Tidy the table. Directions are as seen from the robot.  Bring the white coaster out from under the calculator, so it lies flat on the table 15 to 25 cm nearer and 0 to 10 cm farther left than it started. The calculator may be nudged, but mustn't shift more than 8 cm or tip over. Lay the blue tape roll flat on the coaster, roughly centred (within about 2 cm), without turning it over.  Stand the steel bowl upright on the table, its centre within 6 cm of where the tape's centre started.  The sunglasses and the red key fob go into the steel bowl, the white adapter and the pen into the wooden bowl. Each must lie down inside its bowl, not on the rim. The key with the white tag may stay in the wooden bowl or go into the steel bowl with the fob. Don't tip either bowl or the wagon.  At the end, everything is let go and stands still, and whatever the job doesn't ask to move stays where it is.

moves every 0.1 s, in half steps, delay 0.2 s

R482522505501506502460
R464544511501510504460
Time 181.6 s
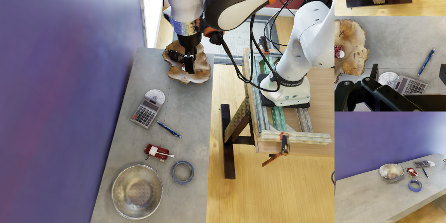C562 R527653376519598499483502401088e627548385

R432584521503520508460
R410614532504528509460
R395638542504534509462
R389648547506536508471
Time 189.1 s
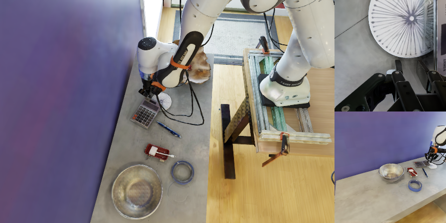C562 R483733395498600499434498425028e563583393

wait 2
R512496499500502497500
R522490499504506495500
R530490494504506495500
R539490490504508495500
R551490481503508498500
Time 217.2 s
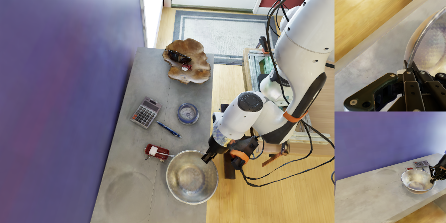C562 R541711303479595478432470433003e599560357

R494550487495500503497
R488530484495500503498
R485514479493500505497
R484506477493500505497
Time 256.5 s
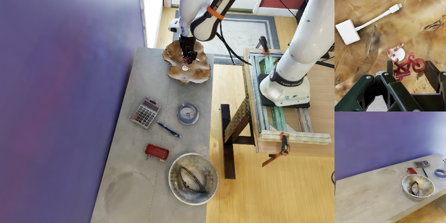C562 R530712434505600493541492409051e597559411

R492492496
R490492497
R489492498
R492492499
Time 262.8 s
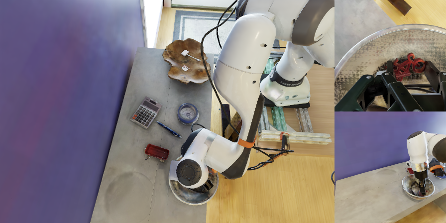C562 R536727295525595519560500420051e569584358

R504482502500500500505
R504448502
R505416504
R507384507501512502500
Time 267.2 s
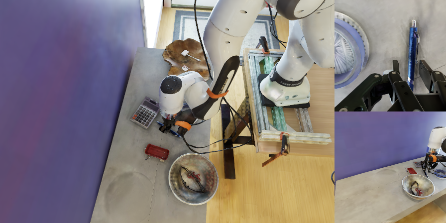C562 R506730347501600499438500421036e571575375

R486516500503494500500
R486516500503494500500
R487516499
R492514499
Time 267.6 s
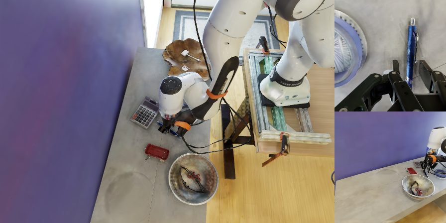C562 R505731347500600500440500420036e570576374

R496508501
R498504501
hold
R503496500
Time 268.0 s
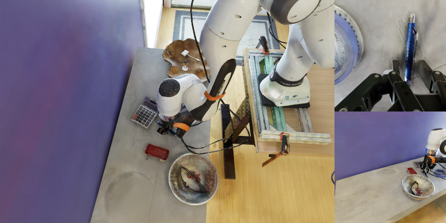C562 R504733347501600500441500419036e569577374

R503496500
R503496500
R503496500
R503496500
R503496500
R503496500
R503496500
R503496500500500500464
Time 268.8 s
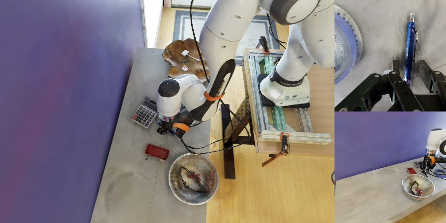C562 R504733347500600500441500420036e569578374

R503496500500500500464
R503496500500500500468
R503494500500500500477
R503494500499500498486
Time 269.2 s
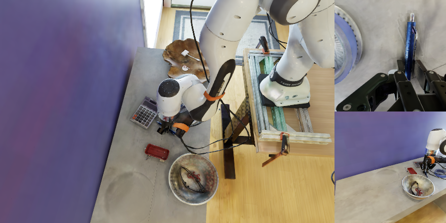C562 R504733347500600500440500420014e569577374

R506496501499500498490
R506496501499500498490
R506498501499500498490
R504474499
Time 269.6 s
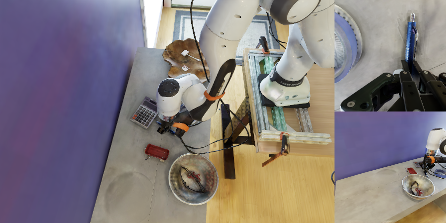C562 R503732347500600500440501420011e569577374

R504452499
R507410510
R509376520
R516382533
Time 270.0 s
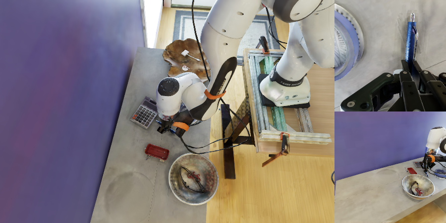C562 R503728347501600501440501420011e572573375

R522400541
R522442531
R519474516
R513496501
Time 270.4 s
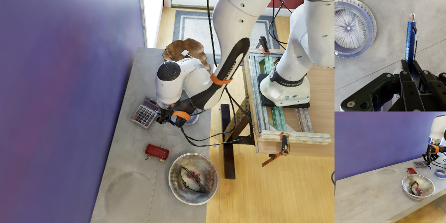C562 R504712353500600502440502420011e580565379

R507504493494496499490
R503504490494496499490
R499502491
R495502493
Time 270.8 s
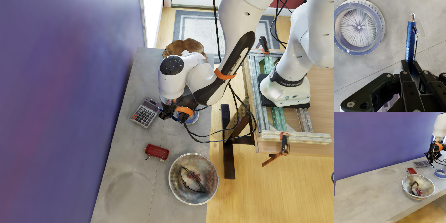C562 R506711354501600502440502420011e583563380

R495502496
R494502499
R494502499
R493502497
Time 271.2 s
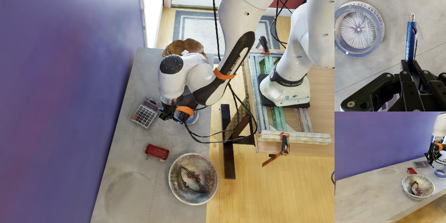C562 R506711353502600500441501419011e583563380

R496502498
R498502497
hold
hold
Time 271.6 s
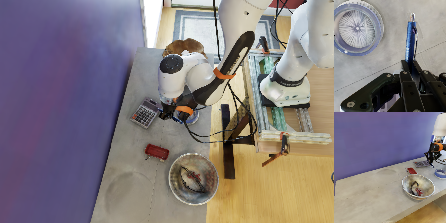C562 R506711353501600500441500419011e583563381

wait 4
R491502526500506500490
R482502554499508498490
R473500604499516498490
R465500645498520497490
R473498673498524497490
R481498682498524497490
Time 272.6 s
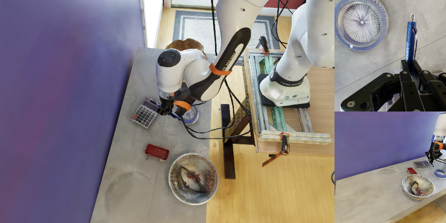C562 R503711364501600498435500424011e583563384

R502496680498526497490
R522496673497526495490
R549494664498526494490
R575492658497526492490
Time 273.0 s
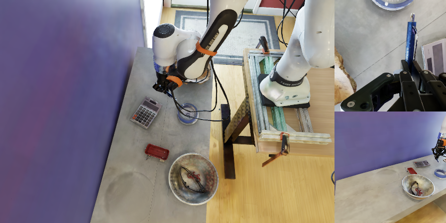C562 R502711393501600496425499434011e583563393

R600488645497526492490
R618482637497526495490
R633484619497526495490
R639488607498526497490
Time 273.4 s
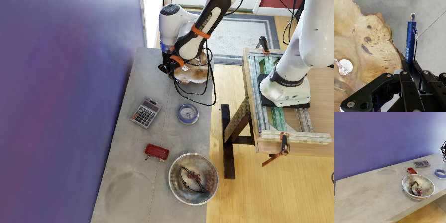C562 R513713417504600494416500446011e586562400

R616518575499518498490
R589546550500510500490
R551562520
R523572505
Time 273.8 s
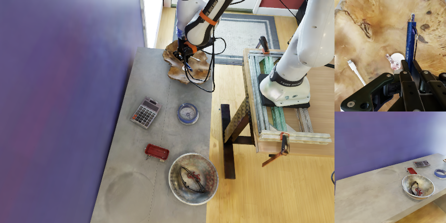C562 R531716432505600492410501456011e590560405

R506564501
R498554501
R491534501
R487516502
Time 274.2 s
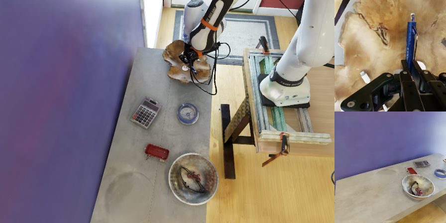C562 R536726433505600492410501457011e587564408

R483504504
R483500504
R486498505
R488500504
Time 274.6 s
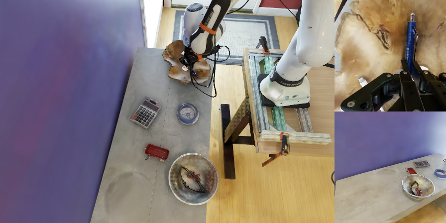C562 R536728433505600492410501457011e584566409

R491500501
R496502501
hold
hold
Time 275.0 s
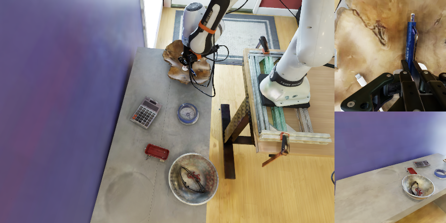C562 R534727433504600493410501456011e584566410

hold
hold
hold
hold
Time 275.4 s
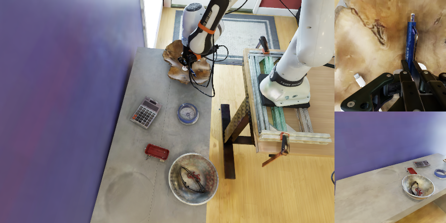C562 R534728433504600492410501456011e584566410

R502496499499500498540
R502494499499500498540
R502482499500500500540
R500470500500500500538
R502426499500500500530
